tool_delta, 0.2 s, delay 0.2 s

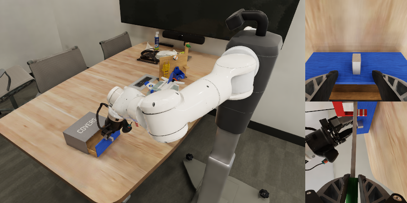R 41 633 727, -85 9 -52, 16 98 -9, 14. L -202 661 695, -33 93 18, -47 0 -88, 50. Camera 744, 0 56 83, 100 0 0

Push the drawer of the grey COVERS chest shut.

R500500500500500500486 L469501512500500500499
